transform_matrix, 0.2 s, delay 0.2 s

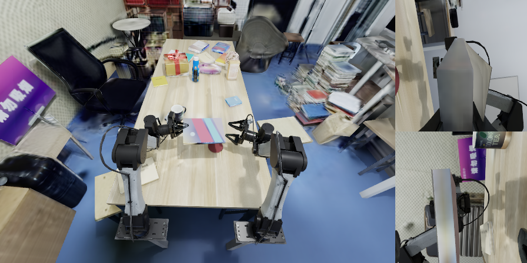R 448 -142 148, 34 94 1, 3 0 -100, 98. L 448 90 161, 23 -97 2, -9 0 100, 18. Camera -113 34 802, 64 -1 -77, 2 -100 3
right matrix: 0.941 0.032 0.336 0.448 -0.336 -0.005 0.942 -0.142 0.032 -0.999 0.006 0.148; gripper: 0.098
left matrix: 0.970 -0.086 0.226 0.448 0.227 -0.001 -0.974 0.090 0.084 0.996 0.018 0.161; gripper: 0.018

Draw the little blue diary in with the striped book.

right matrix: 0.946 -0.009 0.325 0.443 -0.325 0.002 0.946 -0.142 -0.009 -1.000 -0.001 0.138
left matrix: 0.980 0.011 0.196 0.443 0.196 0.000 -0.981 0.088 -0.011 1.000 -0.002 0.139; gripper: 0.000
